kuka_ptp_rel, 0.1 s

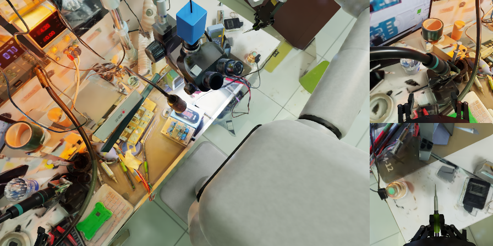R joints -59 99 27 -53 41 -19 73, 314 -614 86, 14 32 -94, 92 -40 0, 10. L joints 25 42 -57 -118 -14 59 -70, 359 439 209, 74 -30 -60, -36 -93 2, 70. Camera 141 53 824, 17 -20 -96, -76 -65 0

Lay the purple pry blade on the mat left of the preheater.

R: PTP_REL {A1 4.05, A2 -3.67, A3 0.94, A4 -4.13, A5 -3.38, A6 2.81, A7 1.32}
R: GRIP(0.0)
